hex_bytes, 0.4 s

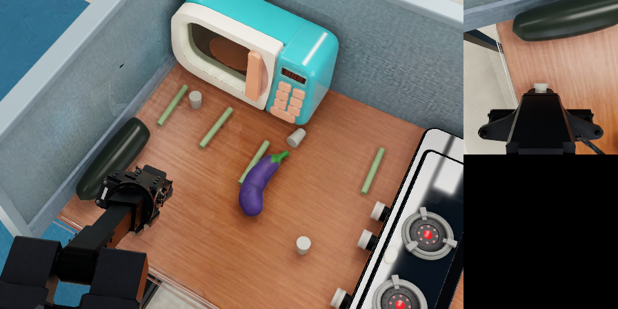R -124 824 353, -15 97 17, 71 -1 70, 14. Camera 857, 0 87 49, 100 0 0

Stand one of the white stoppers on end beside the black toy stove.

65888B71F7FA4B07D2D87
